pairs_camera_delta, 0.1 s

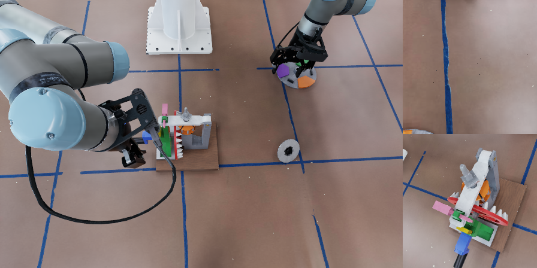R -159 6 618, 11 8 99, 42 90 -12, 86. L 300 -214 926, -18 59 79, -98 -10 -15, 88. Camera 804, 4 -43 -90

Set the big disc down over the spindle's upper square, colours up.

R: position x=+0 y=+0 z=+0 grip=+1 | L: position x=+75 y=-60 z=+24 rotation rx=+11.6 ry=+0.9 rz=-12.3 grip=-1
